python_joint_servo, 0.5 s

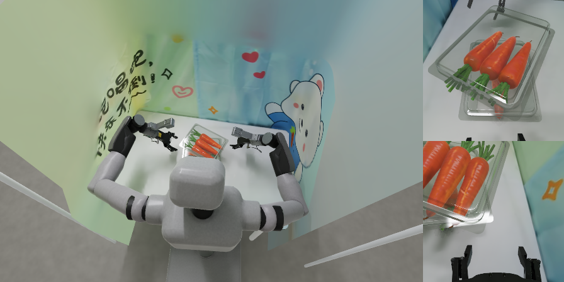R joints 22 38 -22 -94 -6 20 63, 491 -123 120, 36 63 -69, 93 -22 29, 70. L joints -37 51 39 -80 -12 13 -78, 446 203 106, 4 -65 -76, -100 -7 1, 70. Camera -194 -33 1319, 48 3 -87, 7 -100 1
right.servo_j([0.382, 0.660, -0.377, -1.638, -0.104, 0.348, 1.101])
right.gripper.move(0.070)
left.servo_j([-0.642, 0.894, 0.684, -1.401, -0.216, 0.234, -1.357])
left.gripper.move(0.070)

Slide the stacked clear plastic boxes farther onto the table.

right.servo_j([0.431, 0.676, -0.441, -1.617, -0.084, 0.327, 1.092])
left.servo_j([-0.728, 0.916, 0.808, -1.380, -0.259, 0.194, -1.339])
